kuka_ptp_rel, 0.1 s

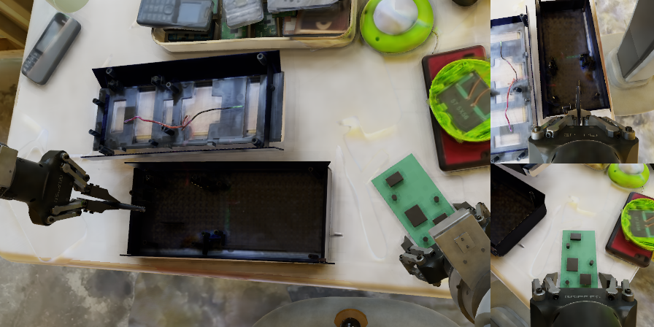R joints -70 18 -24 131 60 -31 28, 259 -173 9, 42 29 -86, 57 -82 0, 69. L joints 115 34 -34 -121 -43 8 28, 276 231 82, -6 -34 -94, -99 15 1, 7. Camera 150 -194 853, 21 29 -93, 4 -96 -29

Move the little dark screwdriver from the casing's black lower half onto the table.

R: PTP_REL {A1 0.30, A2 -0.21, A3 -0.35, A4 0.09, A5 0.16, A6 0.21, A7 0.07}
R: GRIP(68.7)
L: PTP_REL {A1 -1.20, A2 -0.32, A3 1.76, A4 1.45, A5 1.94, A6 -2.73, A7 1.45}
L: GRIP(0.0)
